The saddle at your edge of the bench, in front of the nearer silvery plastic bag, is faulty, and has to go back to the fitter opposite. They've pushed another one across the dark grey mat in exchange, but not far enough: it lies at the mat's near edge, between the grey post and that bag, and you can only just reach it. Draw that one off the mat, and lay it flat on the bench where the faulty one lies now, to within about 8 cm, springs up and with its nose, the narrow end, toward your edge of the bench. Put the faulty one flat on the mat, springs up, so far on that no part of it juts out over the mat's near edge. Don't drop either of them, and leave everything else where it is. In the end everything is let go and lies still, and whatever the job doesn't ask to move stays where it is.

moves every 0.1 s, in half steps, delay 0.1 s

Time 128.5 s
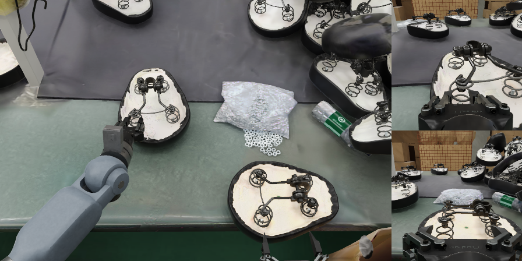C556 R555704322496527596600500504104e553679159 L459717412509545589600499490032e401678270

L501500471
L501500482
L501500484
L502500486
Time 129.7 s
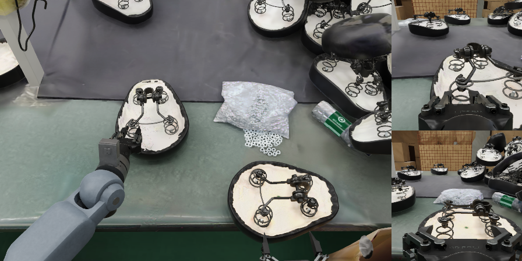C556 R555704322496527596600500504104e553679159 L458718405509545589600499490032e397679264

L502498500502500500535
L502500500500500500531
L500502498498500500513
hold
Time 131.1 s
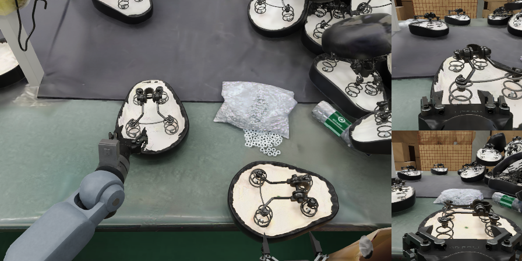C556 R555704322496527596600500504104e553679159 L458716403509544589600499490066e396679263

L500466465498498498505
L506444477496496499511
L509426490494492499508
L526426512494488499505
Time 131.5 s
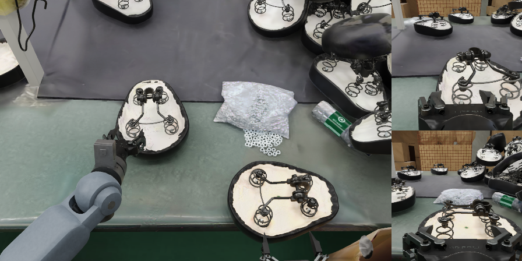C556 R555704322496527596600500504104e553679159 L456708398504549587600499495077e397679264

L537434526491484497500
L551466538488484498500e572488581
L553486550488482498500e576476589
L537498538492488501500
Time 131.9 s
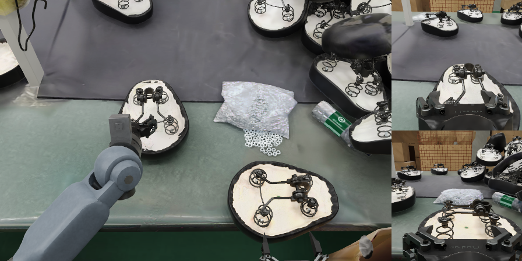C556 R555704322496527596600500504104e553679159 L465699405495555583600498508077e408678275

L530514535492490499500
L519530541488486500500e552472554
L519538539490488500500e537466551
L498534535496492503500
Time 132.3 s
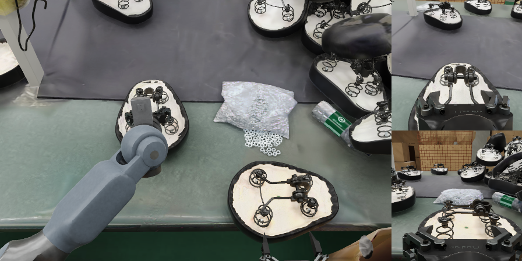C556 R555704322496527596600500504104e553679159 L471703413489560579599498515077e418674285

L490538524496494503500
L497530521
L501518520e497478519
L497514517e489476520
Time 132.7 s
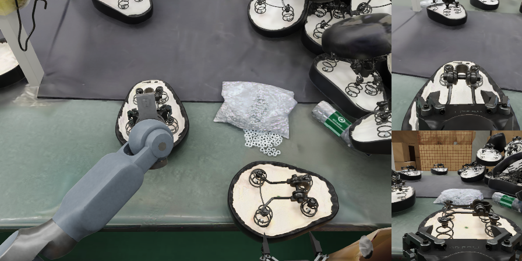C556 R555704322496527596600500504104e553679159 L470710417487562577598498518077e421671289

L494508515
L496508513
L499508506
L501506508
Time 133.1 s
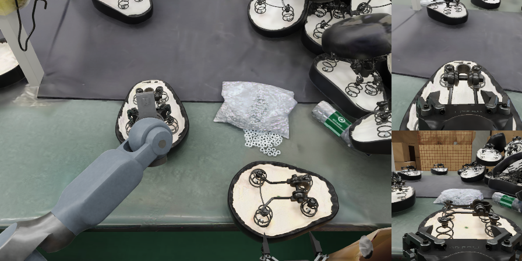C556 R555704322496527596600500504104e553679159 L468711419486562577598499518077e420668291

L504506510e496482513
L502508510e494480515
L497502509
L499502504500500500460
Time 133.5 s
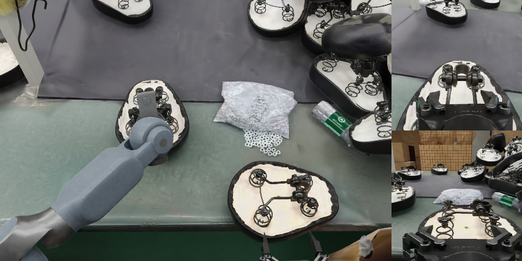C556 R555704322496527596600500504104e553679159 L469712421486562578598499518077e419666293

L502500502500500500460
L502500502500500500460
L498500502500500500460
L498500502500500500460
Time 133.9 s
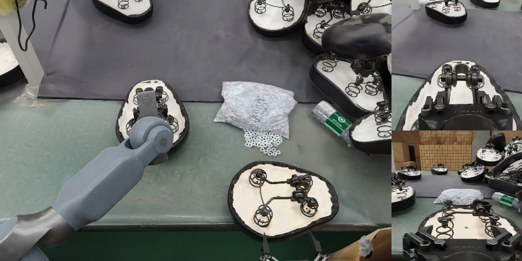C556 R555704322496527596600500504104e553679159 L469712421487562577598499518053e419666293

L498500502500500500460
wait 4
L498490500
L498480500500504500490
L499462496502510502490
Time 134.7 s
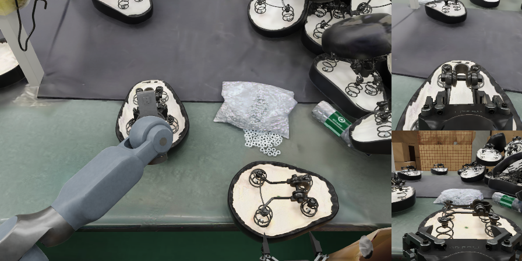C556 R555704322496527596600500504104e553679159 L469712420488563577599499516052e417666293

L499444496502514502490
L508444485504524499490
L518448475506532497490e416466486
L516460461506536497490e405460477
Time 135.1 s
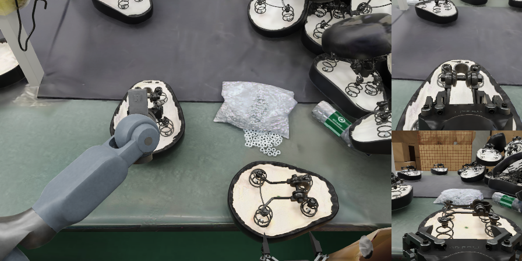C556 R555704322496527596600500504104e553679159 L468707416499564577600500501052e407662290

L514470453506540499490
L516466453506540497490
L518472450506540497490
L518478450504540499490e429444475
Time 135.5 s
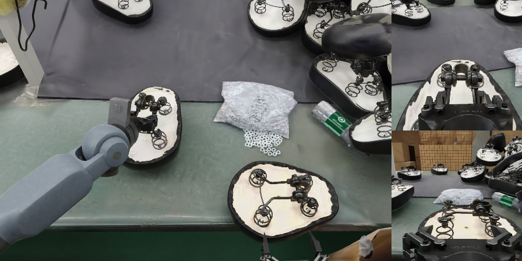C556 R555704322496527596600500504104e553679159 L469706405522564574596499473052e390655284

L514478451504540499490e436438478
L513468455506540497490
L514462461508538497490
L515468459506538497490
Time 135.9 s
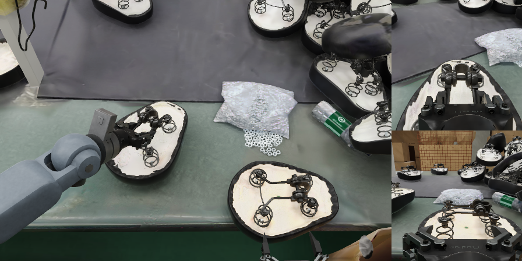C556 R555704322496527596600500504104e553679159 L470707393541564565585499447052e378645278

L515470457506538497490
L515470459506538497490e474456488
L514470463506540497490e481458495
L517474469506540497490
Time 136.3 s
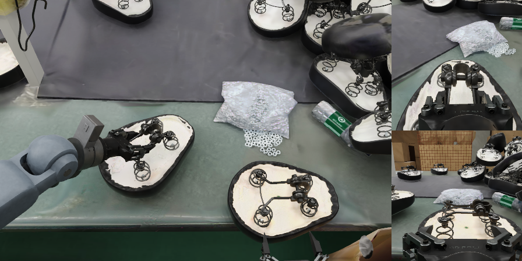C556 R555704322496527596600500504104e553679159 L472706381558564550566498425052e373639275

L516478473506538497490
L516480475506536497490
L518480477505538495490
L518480477503538495490
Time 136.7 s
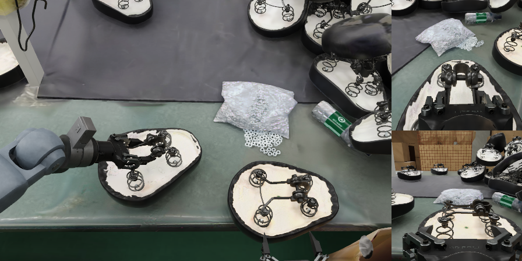C556 R555704322496527596600500504104e553679159 L474706373570564532543498410052e373635277

L520482476504538497490
L520482476504538497490
L520484476503538495490
L520484474503538495490e529510530
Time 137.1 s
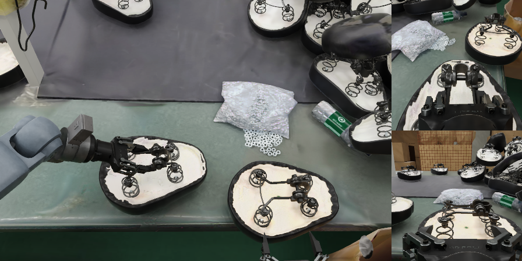C556 R555704322496527596600500504104e553679159 L476707365577563510516497401052e377635282

L518486475504538497490e531512529
L520484476503536495490
L522486476503536495490
L518492485503528495490
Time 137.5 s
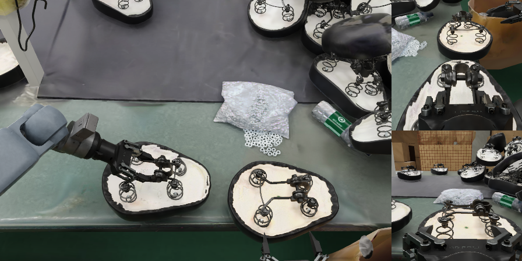C556 R555704322496527596600500504104e553679159 L478708357577563489488497401052e383637287

L515500491504520497490
L510498498502510498490
L511496502
L511496506
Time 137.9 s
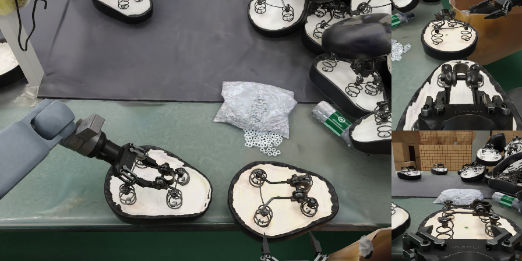C556 R555704322496527596600500504104e553679159 L479710356576563483480497402052e387638291

L511500502
L510502500
L511500502
L512498502e508492509
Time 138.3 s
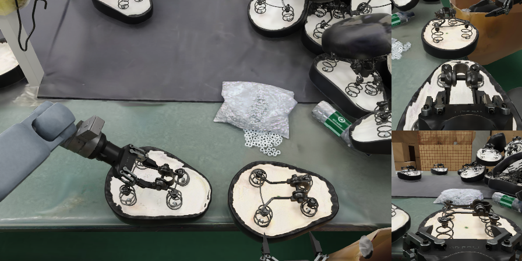C556 R555704322496527596600500504104e553679159 L479712356576563483480497402052e387638291

L512500502e508490509
L511502502
L511500502
L511498502
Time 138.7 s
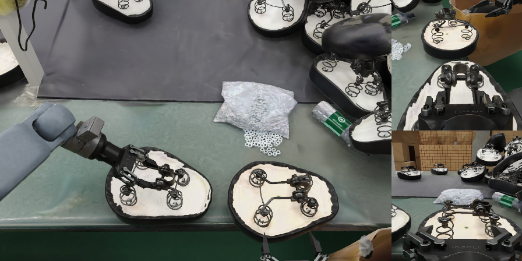C556 R555704322496527596600500504104e553679159 L479712356576562483479498402052e388637292

L511498502502502500525
L511498502502502498525
L510498500502502498522
L510496496500502498507
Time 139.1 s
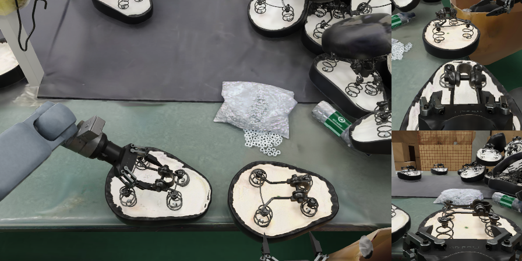C556 R555704322496527596600500504104e553679159 L479713357576562483480499402074e388637292

L509496494
L509498494
L507498495
L508498497
L508498497
L508498497
L506498497
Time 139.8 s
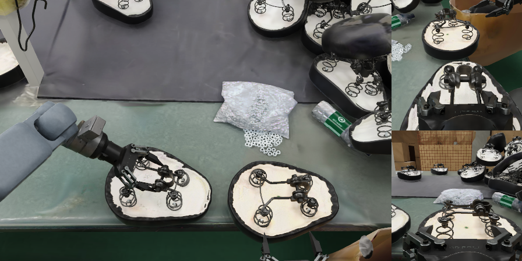C556 R555704322496527596600500504104e553679159 L480712357577562483479498402075e388637292

L506498497
L504498497
hold
hold
L504500499
L504500499
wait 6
R501496496496496499500 L494490501
R505490491492492499500 L490482502
R511476482487486496500e586476496 L479458506
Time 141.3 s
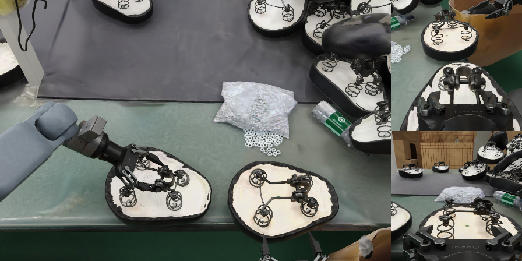C556 R555704321495530595600500506104e556679159 L480711356577562482478499402075e388637292

R512468476481480493500e609468498 L471438507
R515460469478474491500 L485424509502498500522
R515454469477472494500 L503422506502496500522
R520460472478474491500 L536442494500496500522
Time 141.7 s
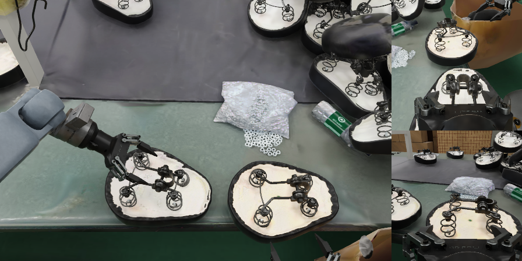C556 R557699315481544588598500521104e574673160 L476700358577562483480499402087e385633291

R517460481484476490500e614446526 L557460490500494500510
R514472486488482492500e611432522 L557474486500496500505
R514482487490482491500 L560482486502496500500
R512486488489478494500 L567490489502492500500
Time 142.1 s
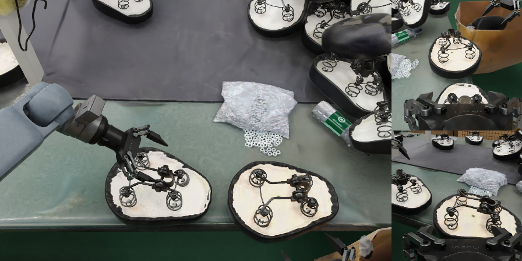C556 R559692311469556577592499538104e597661165 L487692357578562488485499401103e384630291

R519484491491478493500e586422528 L576492481500494500500
R515494495493488493500 L548496484
R513496494493486495500 L546500486498498500500
R511488492493480495500e555430525 L558504492498492500500
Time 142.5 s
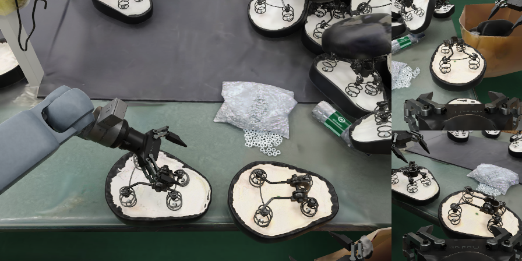C556 R561690309461561569586498551104e610649170 L498691356578562491490499401103e386631292

R521486494493478493500e562414530 L576502483500494500500e522528510
R513496494493486495500 L550502484e515524506
R515494495493488495500 L548502486500498500500
R513488492493480495500e535440529 L557504490498494500500
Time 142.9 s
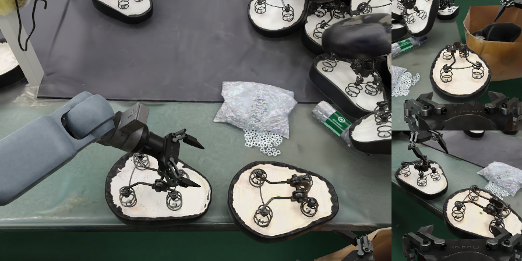C556 R563688308454565560579499561104e618638175 L510691354578562495494500400103e390635294

R519484495493478493500e539430536 L576500481498494498500
R515496495493486495500 L548502486
R514494498495488495500 L547504488500496500500
R511490494493484495500 L560506492500494502500
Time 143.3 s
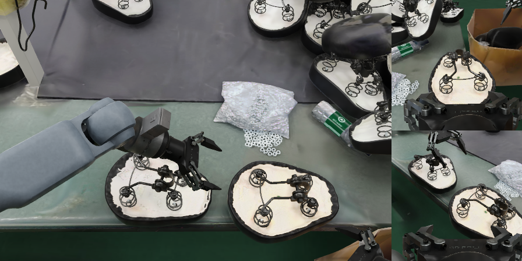C556 R565685306450570551570499571104e623629181 L522691353579562498498500400103e395637297

R516486497493482493500e520460533 L576506479498496500500
R512492500497490496500e514466520 L544504486
R508496499498494498500 L539512491500496500500
R505498495496492499500 L554520493500494502500
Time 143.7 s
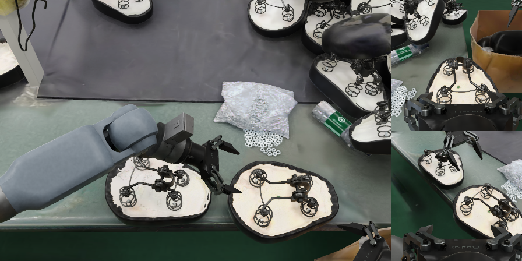C556 R567683306447572544564499577104e626624185 L533691351579562501501500400103e401640299

R508496499497492496500 L564520481498496500500
R506498501 L552520485
L537520494500496500500
L532518495e522496512
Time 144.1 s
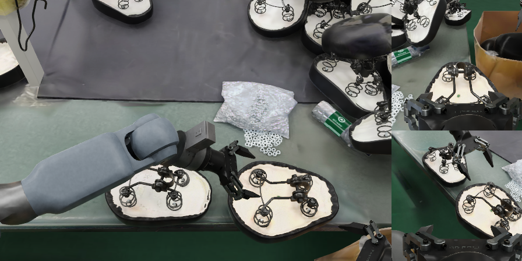C556 R568682305447574542561499579104e626622186 L545695348579561503504500400103e407643302

L523516494498498502500e516488511
Re502484500 L518512499
Re502482500 L514508502500498502500
L510510500
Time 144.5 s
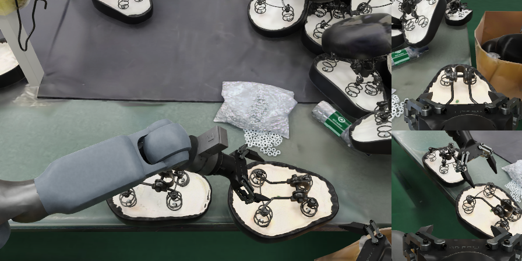C556 R568682305447574542561499579104e627621186 L550696348579561503505499400103e410642303

L508510499e505484507
L508512497e506480509
L508508501500498502500
L510506500
